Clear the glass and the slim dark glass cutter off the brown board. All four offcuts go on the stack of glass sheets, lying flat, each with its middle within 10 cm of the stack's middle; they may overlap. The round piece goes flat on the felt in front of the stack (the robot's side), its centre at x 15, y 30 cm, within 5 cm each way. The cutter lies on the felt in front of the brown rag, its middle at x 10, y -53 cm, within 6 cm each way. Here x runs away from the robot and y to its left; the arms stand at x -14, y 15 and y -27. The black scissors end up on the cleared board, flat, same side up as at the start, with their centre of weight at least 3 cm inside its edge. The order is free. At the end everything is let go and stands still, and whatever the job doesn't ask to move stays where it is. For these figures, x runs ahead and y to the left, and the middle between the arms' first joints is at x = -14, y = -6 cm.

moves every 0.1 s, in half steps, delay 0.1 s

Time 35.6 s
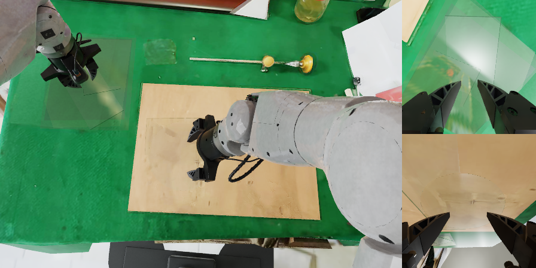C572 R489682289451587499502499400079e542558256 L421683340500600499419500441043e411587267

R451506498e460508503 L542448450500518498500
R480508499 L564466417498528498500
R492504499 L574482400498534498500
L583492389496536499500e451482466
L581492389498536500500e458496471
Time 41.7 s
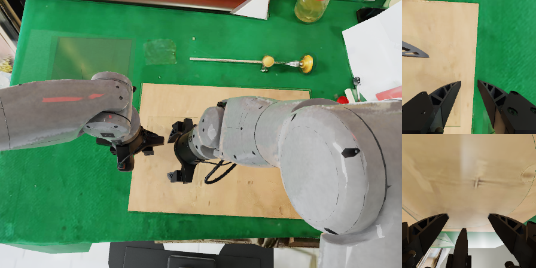C572 R479687289449586500502501400080e534562258 L460688292499600494400499498043e402581262

R503510494 L497502508
R503510494 L497502510
R503510494 L497502510
R503510494 L497502510
R503510494 L498502516
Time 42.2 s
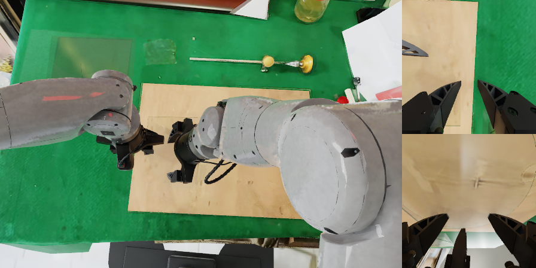C572 R479687289449586500502501400080e534563258 L460688292499600493400499499044e402581262

R503510494 L499502522
R503510494 L499502526
R500500500500500500500 L500500500500500500500
L500500500
L496504499
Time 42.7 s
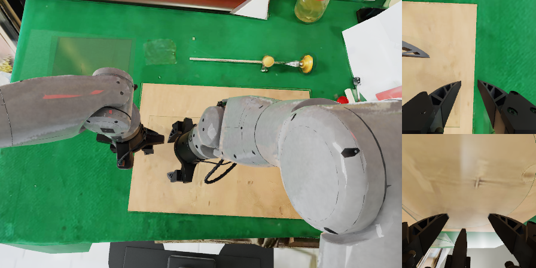C572 R478687289449586500502501400080e534563258 L460688292499600492400499500043e403581262

L498502496
L499500494
hold
hold
hold
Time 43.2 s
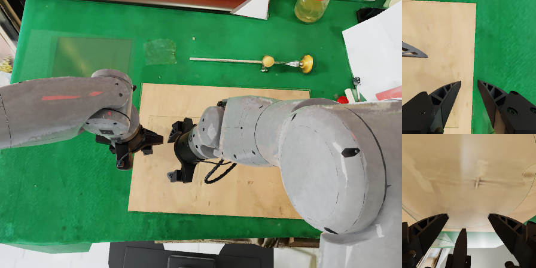C572 R478687289449586500502501400080e534563258 L459688292499600492400499500043e402581262

hold
R501506494 L500502502502498500500
R503512492498500498500
R503512492 L501502504504498501500
R503510492 L502502504
R503510492 L501502504
R503510492 L501502504
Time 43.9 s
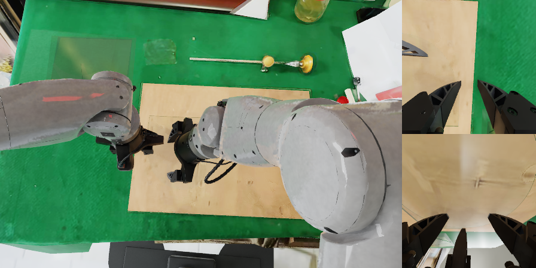C572 R478687289449586499502501400080e534563258 L460688292498600494400498498043e402581262

R503510492 L501502506
R503510492 L501502506
R503510492 L499502508
R503510492 L499502510
R503510492 L500502512
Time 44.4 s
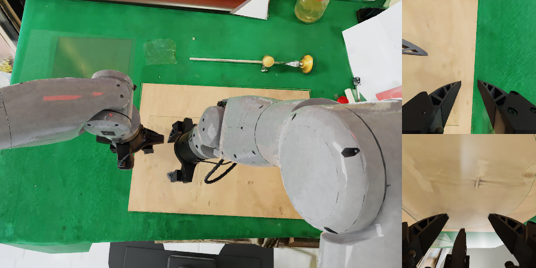C572 R478687289449586499502501400080e534563258 L460688293498600494400498499043e402581262

R503510492 L500502518
R503510492 L501502524
R503510492 L504502530
R503510492 L504502534
R500500500500500500500 L500500500500500500500
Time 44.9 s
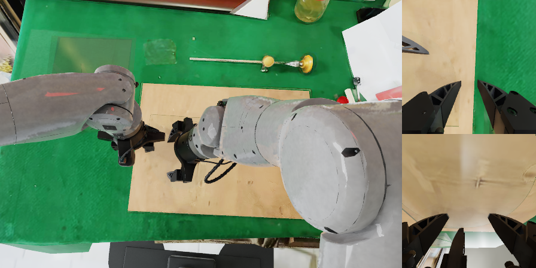C572 R478687289449586500502501400080e534563258 L460688294498600493400498500043e404581263

L500500500
hold
L501500506
hold
hold
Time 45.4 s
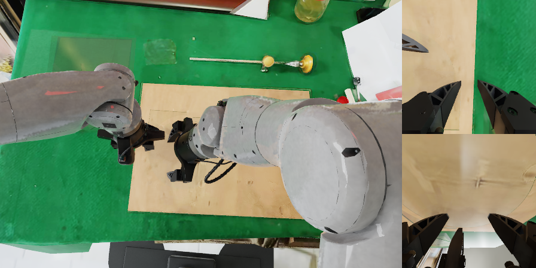C572 R478687289449586500502501400080e534563258 L460688295498600492400498500043e404581263

R501506494 L501500506504498499500
R504512487498500496500 L501502510
R505512489 L502502512504498499500
R503510490 L500502514504496501500
R503510490 L502502512
R503510490 L502502512
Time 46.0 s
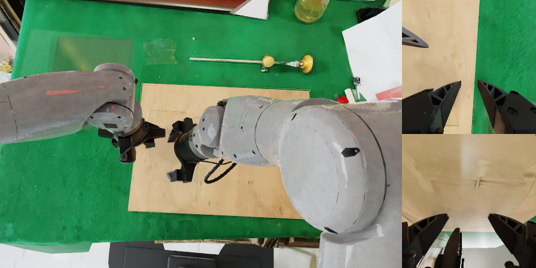C572 R478687289449586500502501400080e534563258 L460688297498600495400498498043e404581263

R503510490 L502502512
R503510490 L502502512
R503510490 L504502514
R503510490 L504502518
R503510490 L505502520
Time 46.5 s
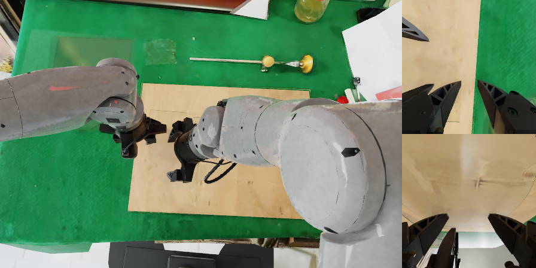C572 R478687289449586500502501400080e534563258 L461688299498600495400498498043e406581264

R503510490 L505502520
R503510490 L504502518
R503510490 L502502518
R503506490 L502502518
R503504490 L503502520
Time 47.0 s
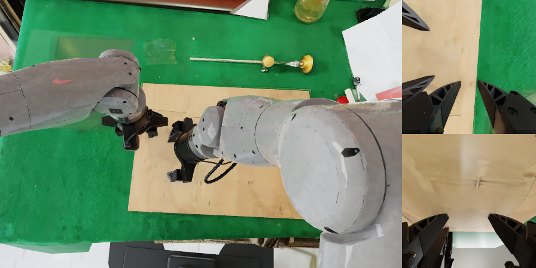C572 R478687289449586500502501400080e534563258 L461688304498600495400498498043e408582265

R503504490 L502502512
R503504490 L501502504e496510501
R503504490 Le494510499
R503504492
R503504492
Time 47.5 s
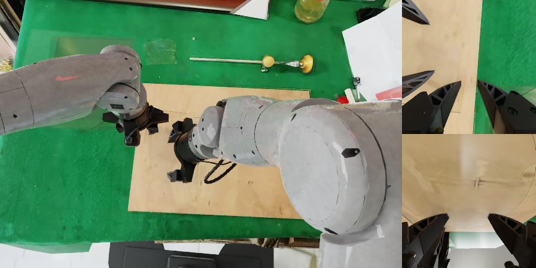C572 R479687289449586500502501400080e534562258 L462688306498600495400498498043e409583266

R503504492
R503504492
R503504492
R503504492
R503504492
R503504492
R503504492
R503504492
R503504492 L500502500500500500460
R503504492 L500500500500500500460
R503504492 L498500500500500500471
R503504492 L500498502500500500488
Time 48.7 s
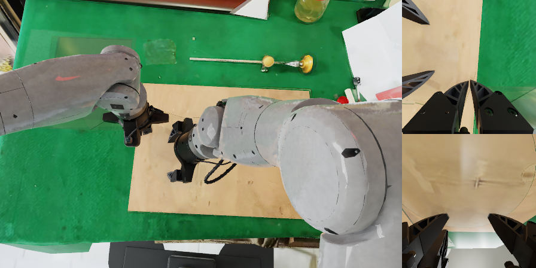C572 R479687289450586500502501400080e534562258 L462688306498600495400498498013e409583266

R503504492 L500498502500500500488
R503504492 L500500502500500500488
R503504492 L502500502
R503504492
R503504492
R503504492
R503504492
R503504492
R503504492
R503504492
R503504492
R503506492 L490498503
R503508492 L481496506
R503510492 L477490507
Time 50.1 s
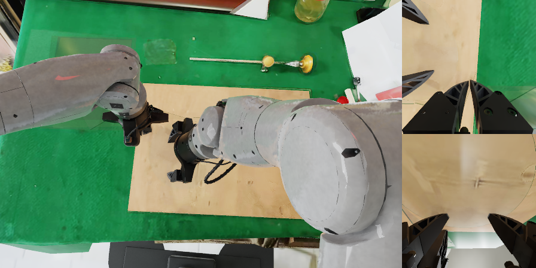C572 R479687289450586500502501400080e534562258 L461688306498600495400498498012e408583266

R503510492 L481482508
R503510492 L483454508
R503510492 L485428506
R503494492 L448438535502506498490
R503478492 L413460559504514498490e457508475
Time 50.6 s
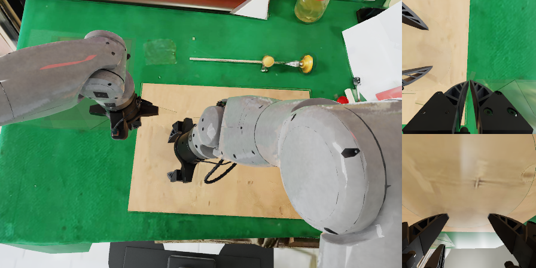C572 R479687289450586500502500400080e534562258 L455679308498600494400498500012e404580263

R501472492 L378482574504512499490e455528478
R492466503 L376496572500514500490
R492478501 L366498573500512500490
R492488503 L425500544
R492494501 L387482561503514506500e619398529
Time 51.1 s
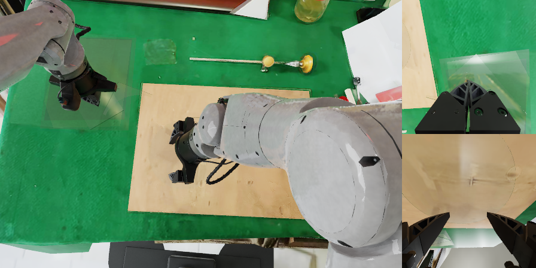C572 R480683288451587498502499400080e535558256 L433678322501600494401502512000e400580261

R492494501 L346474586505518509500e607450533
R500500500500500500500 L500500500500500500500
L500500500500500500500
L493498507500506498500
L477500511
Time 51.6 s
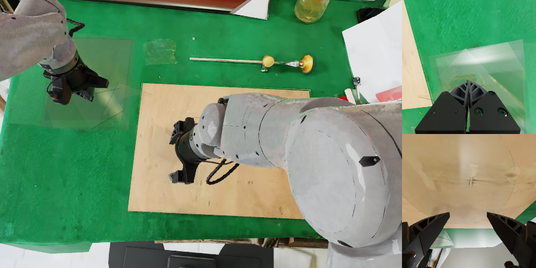C572 R480683287451587498502499400080e535558256 L427679327501600495401502517000e412570264

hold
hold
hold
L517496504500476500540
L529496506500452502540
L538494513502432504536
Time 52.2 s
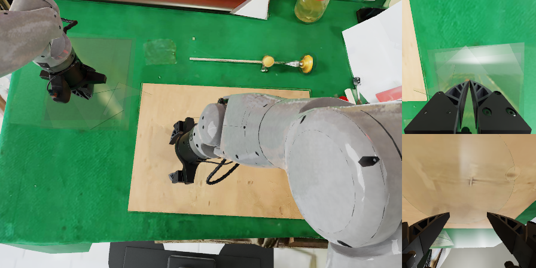C572 R480683287451587498502499400080e535558256 L428680327503600495400503502021e413571265

L544492517502416504517
L550492514501406506506
L556492513501400506500
L558492511501402504500e511514507
L558492511500410502500e499522508
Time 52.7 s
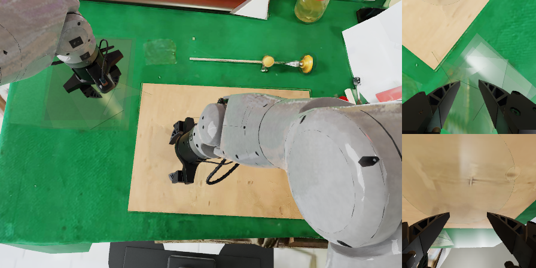C572 R480683287451587498502499400080e535558256 L440678331501600500429500430047e425568267

L560496511500412498500
L556498511498414500500
L541506509498442500500
L527516505500468500500
L510512501500486500500
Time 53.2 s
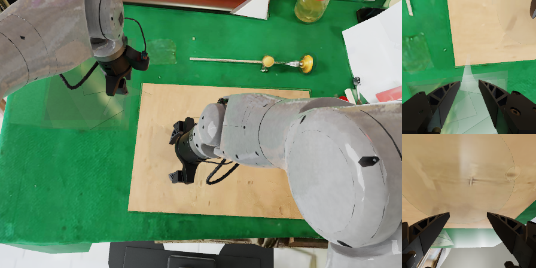C572 R480683287451587498502499400080e535558256 L452678334500600500492500400047e428573269

L506504499e494510501
Le492506501
hold
hold
hold
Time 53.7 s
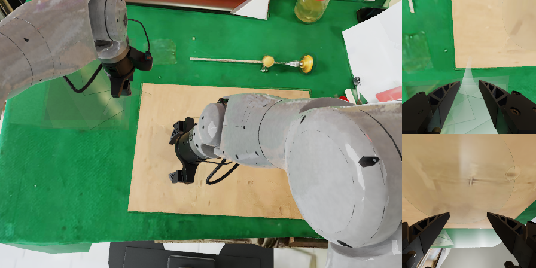C572 R480683287451587498502499400080e535558256 L453679334500600500495500400047e428575270

L498520502
L501540506500498502500
L502542502
L504534499
L500522502
L502518500
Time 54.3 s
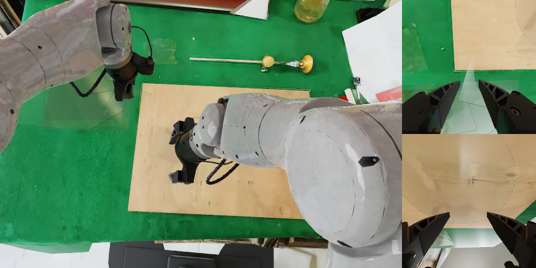C572 R480683287451587498502499400080e535558256 L453686335500600500496500400047e430580271

L502510500
L502506500
L502506500
L502506498
L502506498
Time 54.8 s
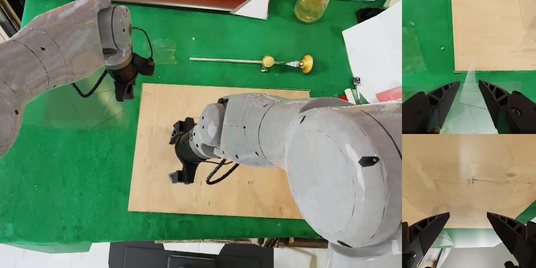C572 R480683287451587498502499400080e535558256 L453687336500600500496500400048e430581271

L502506498
L502504498
L502504498
L502506498
L502506498
L502504498
L502504498
L502506498
L502504498500500500460
L502502498500500500460
L500502498500500500466
L500502498500500500478
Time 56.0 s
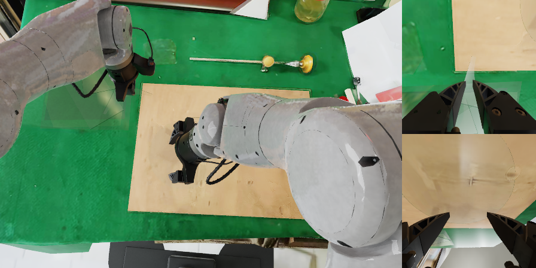C572 R480683287451587498502499400080e535558256 L453687336500600500497500400023e430581271

L500502498500500500478
L500502498500500500478
L500492498
L500480498
L496466501
L490458503
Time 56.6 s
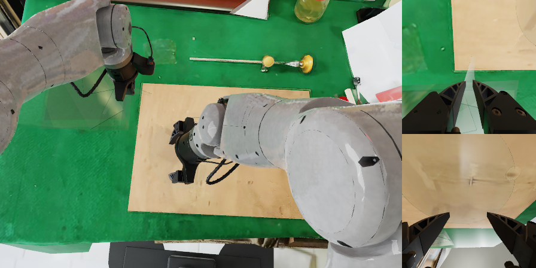C572 R480683287451587498502499400080e535558256 L453685335500600500496500400023e429579271

L465470512500488500490
L442486519500478500490
L424496522500474500490
L420500520500474500490
L420502522500474502490e467530498
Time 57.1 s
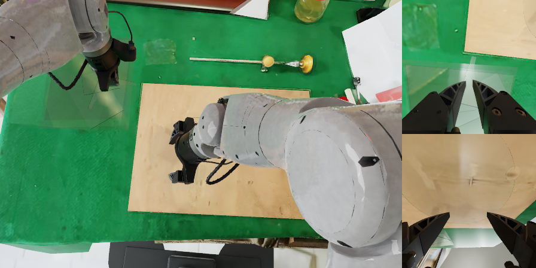C572 R480683287451587498502499400080e535558256 L441680339500600500511500401023e425579270

L420502522500474502490e472536500
L447516515500482498490
L465526509500488498490
L486528502
L496524501
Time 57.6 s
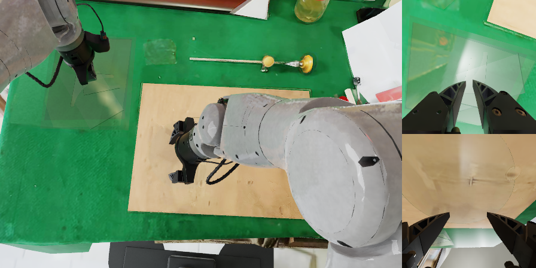C572 R480683287451587498502499400080e535558256 L427683343500600500527500404023e421586270

L502514500
L504506499
L504500501
L504498501
L504498501
L504500501
L504500501
L504500499
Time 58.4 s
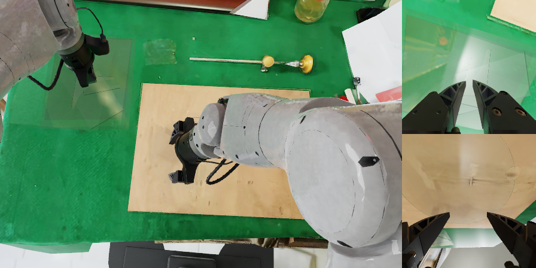C572 R480683287451587498502499400080e535558256 L426685343500600500528500404023e421588270

L504498499
L504498501
hold
hold
hold
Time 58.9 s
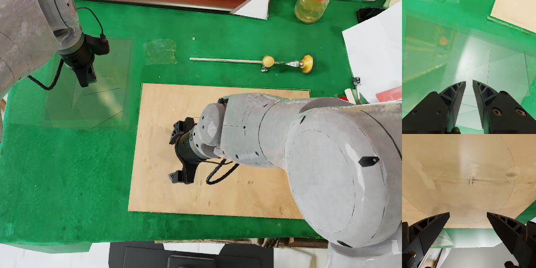C572 R480683287451587498502499400080e535558256 L426685343500600500528500404023e421588270

hold
hold
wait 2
R535498510500500500480 L500500500500500500540
R569498519500500500480 L500500500500500500540
R613498536502502500489 L500478500500500500540
